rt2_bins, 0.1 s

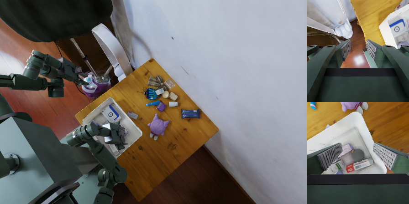R 342 -108 125, 19 -14 -97, -44 -90 4, 79. L 370 293 171, 23 -11 -97, -42 -91 0, 42. Camera 391 -299 1239, 18 21 -96, 77 -64 0

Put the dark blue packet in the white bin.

0 148 121 126 124 120 131 5 128 128 128 128 128 128 122
